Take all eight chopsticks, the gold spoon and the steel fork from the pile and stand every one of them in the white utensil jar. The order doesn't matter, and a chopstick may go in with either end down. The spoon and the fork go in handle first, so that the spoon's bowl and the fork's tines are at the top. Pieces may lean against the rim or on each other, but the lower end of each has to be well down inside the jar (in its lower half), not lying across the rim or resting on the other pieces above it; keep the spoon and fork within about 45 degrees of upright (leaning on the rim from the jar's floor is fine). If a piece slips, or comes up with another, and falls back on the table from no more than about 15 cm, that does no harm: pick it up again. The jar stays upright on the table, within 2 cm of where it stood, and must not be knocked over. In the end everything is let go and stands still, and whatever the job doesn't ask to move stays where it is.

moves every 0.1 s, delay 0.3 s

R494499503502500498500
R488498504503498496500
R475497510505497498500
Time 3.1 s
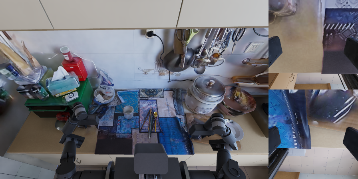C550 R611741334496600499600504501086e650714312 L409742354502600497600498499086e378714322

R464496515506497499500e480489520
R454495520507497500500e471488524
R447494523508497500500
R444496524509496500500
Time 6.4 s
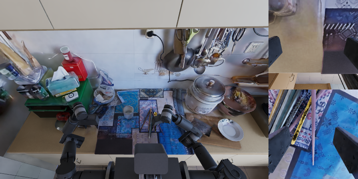C550 R547752366496599511593500537057e599712329 L409742354502600497600498499086e378714322

hold
hold
R500504500500499500460
R501508501500499500460
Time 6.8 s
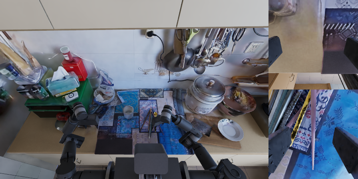C550 R547756365496600509593501537056e599714328 L409742354502600497600498499086e378714322

R501511501500500500482
R500514501500500500495
R500512500
R500507500e496509495
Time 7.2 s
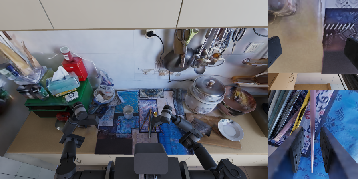C550 R547758366495599509593501538019e600715328 L409742354502600497600498499086e378714322

R500504500e496507496
hold
hold
hold
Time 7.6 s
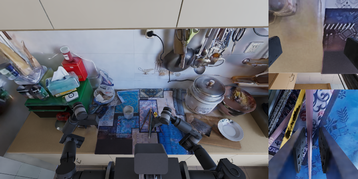C550 R548762366496599509593500538016e600718326 L409742354502600497600498499086e378714322

hold
R500500500500500500484
R500500500500500500484
hold
hold
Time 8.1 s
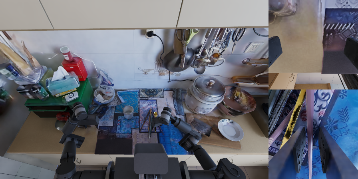C550 R548762366496599509593500538010e599718326 L409742354502600497600498499086e378714322

hold
hold
hold
hold
